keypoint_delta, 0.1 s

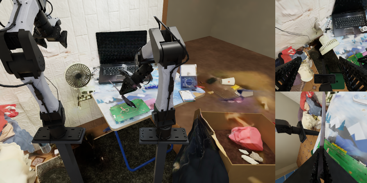R -79 531 727, -71 67 -21, 43 66 62, 11. L -385 308 797, 0 88 47, 100 0 -1, 94. Camera 625, 0 59 81, 100 0 0

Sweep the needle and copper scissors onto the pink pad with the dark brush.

R491498493495491502480476491 L500500500
